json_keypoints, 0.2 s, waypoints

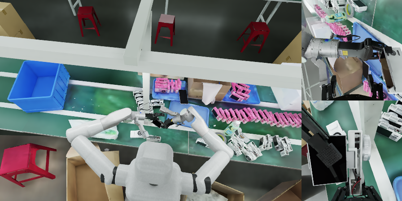R 427 -46 166, 4 58 -81, 94 -29 -16, 22. L 426 -13 297, 28 -84 -47, 0 49 -87, 69. Camera -126 20 1350, 55 4 -84, 9 -100 2
{"right": {"points": [422.1, -115.5, 263.4, 406.7, -39.7, 169.3, 446.7, -51.9, 162.4]}, "left": {"points": [391.9, 87.7, 353.8, 425.6, 9.1, 258.7, 425.5, -34.4, 335.9]}}

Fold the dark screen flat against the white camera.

{"right": {"points": [422.3, -115.5, 263.5, 417.6, -42.9, 167.6, 436.5, -48.6, 164.4]}, "left": {"points": [374.1, 97.8, 337.9, 413.7, 20.9, 243.3, 413.7, -23.0, 321.8]}}
